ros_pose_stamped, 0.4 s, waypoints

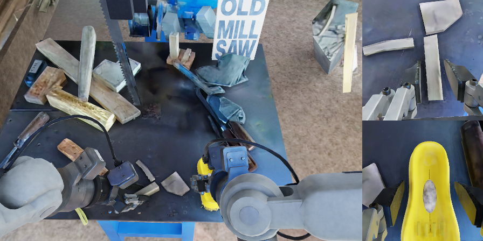R 509 22 31, 54 10 -84, 19 -98 0, 63. L 468 184 18, 31 -48 -82, -84 -55 0, 29. Camera 177 88 710, 59 1 -81, 1 -100 0
right_pose: {position: {x: 0.5087, y: 0.0219, z: 0.0313}, orientation: {x: -0.954, y: -0.091, z: -0.285, w: 0.025}}
right_gripper: {position: 0.0628}
left_pose: {position: {x: 0.4682, y: 0.1837, z: 0.0181}, orientation: {x: 0.840, y: -0.453, z: 0.263, w: 0.141}}
left_gripper: {position: 0.0286}

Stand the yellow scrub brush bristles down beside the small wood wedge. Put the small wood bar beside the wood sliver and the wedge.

right_pose: {position: {x: 0.5015, y: 0.0058, z: 0.1001}, orientation: {x: -0.954, y: -0.091, z: -0.285, w: 0.025}}
right_gripper: {position: 0.0641}
left_pose: {position: {x: 0.4657, y: 0.2017, z: 0.0873}, orientation: {x: 0.840, y: -0.453, z: 0.262, w: 0.142}}
left_gripper: {position: 0.0297}
